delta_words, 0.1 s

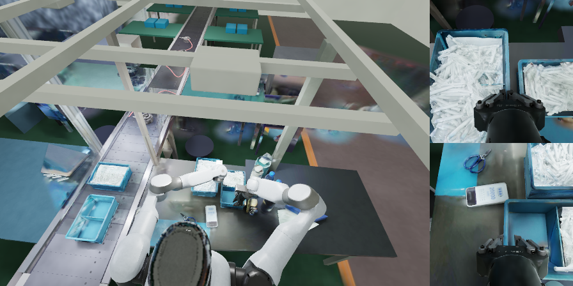R 165 1220 511, -32 95 4, 8 -1 100, 25. L 57 1225 709, 2 92 40, 100 2 -8, 4. Camera 1298, 2 76 65, 100 -3 0

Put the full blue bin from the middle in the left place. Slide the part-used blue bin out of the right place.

R right 3 up 20 near 3 tipnear 1 tipright 1 open 1 L right 7 down 12 away 3 tipaway 0 close 4
